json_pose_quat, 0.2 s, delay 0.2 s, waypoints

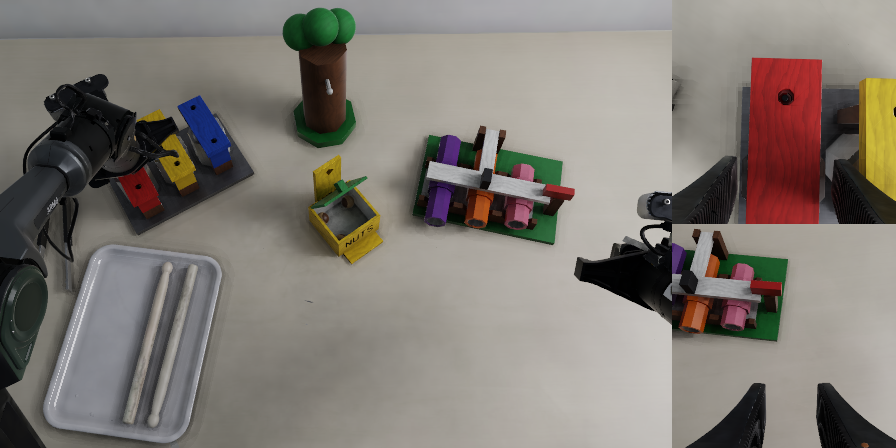R 248 -330 218, 62 -7 -78, -12 -99 -1, 27. L 444 301 95, 34 21 -92, 52 -86 0, 51. Camera -2 1 856, 41 0 -91, 0 -100 0
{"right": {"position": [0.248, -0.330, 0.218], "rotation": [0.015, 0.942, -0.058, 0.330], "gripper": 0.027}, "left": {"position": [0.444, 0.301, 0.095], "rotation": [0.056, -0.943, -0.261, -0.197], "gripper": 0.051}}

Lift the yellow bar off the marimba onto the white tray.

{"right": {"position": [0.247, -0.330, 0.218], "rotation": [0.013, 0.941, -0.056, 0.332]}, "left": {"position": [0.445, 0.260, 0.140], "rotation": [0.055, -0.941, -0.269, -0.199], "gripper": 0.052}}
